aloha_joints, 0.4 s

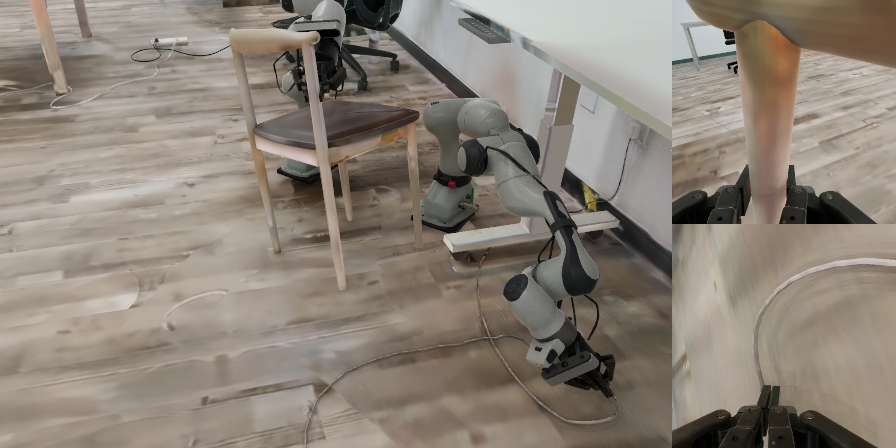R joints -139 71 2 -54 56 133 -18, -553 -960 24, 16 -69 -71, -30 65 -70, 4. L joints -103 4 -44 -104 -48 174 58, -620 -170 600, -84 -42 -33, -42 90 -9, 31. Camera -1655 -947 1107, 68 47 -56, 57 -82 0
[-1.805, 0.069, -0.770, -1.809, -0.846, 3.038, 1.018, 0.35, -2.434, 1.244, 0.033, -0.940, 0.975, 2.319, -0.315, 0.04]

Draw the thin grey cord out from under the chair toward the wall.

[-1.805, 0.069, -0.770, -1.809, -0.846, 3.038, 1.018, 0.00, -2.455, 1.303, 0.081, -0.838, 1.009, 2.305, -0.349, 0.00]
